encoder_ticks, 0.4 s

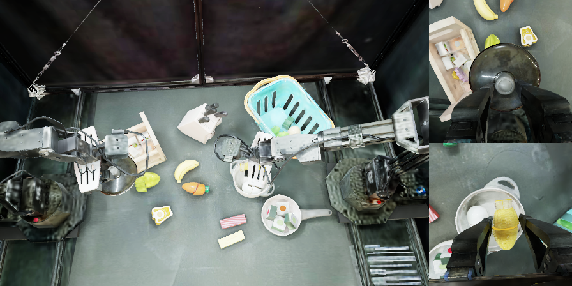R joints -9 -4 36 -11 45 14, 73 -132 79, 17 21 -96, 96 -27 11, 37. L joints 7 -35 37 1 71 -2, 33 238 207, 5 -30 -95, -99 -14 -1, 26. Camera -252 -10 973, 42 -2 -91, -5 -100 0
1951,2003,2454,1927,2554,2209,37,2125,1645,2469,2061,2851,2021,26

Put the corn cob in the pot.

1951,2017,2470,1922,2536,2219,30,2125,1645,2469,2061,2851,2021,21
